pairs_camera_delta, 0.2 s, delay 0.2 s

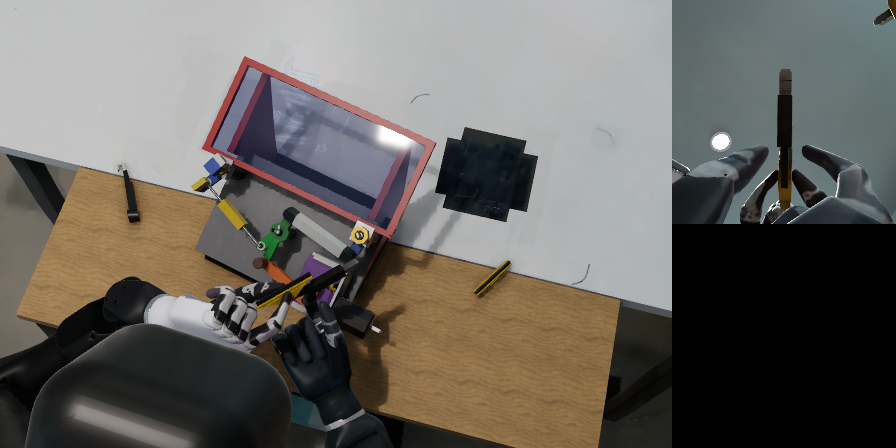R -21 89 1152, -5 -78 -62, -44 -54 71, 25, tips 1 90 168, 1 137 181, -12 97 120, -32 101 120, -51 103 119. L -59 81 1121, 80 -60 3, 41 50 -77, 10, tips -13 113 154, -13 152 159, 5 116 106, 20 117 104, 41 119 105. Camera 1315, 0 -41 -91

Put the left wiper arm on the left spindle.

R: position x=+0 y=+0 z=+0 grip=+5 thumb thumb_x=+0 thumb_y=+1 thumb_z=+0 index index_x=+0 index_y=+0 index_z=+0 | L: position x=-1 y=+1 z=+1 rotation rx=+5.1 ry=-0.7 rz=-1.0 grip=-10 thumb thumb_x=+0 thumb_y=+0 thumb_z=+0 index index_x=+0 index_y=+0 index_z=+0 middle middle_x=+0 middle_y=+0 middle_z=+0
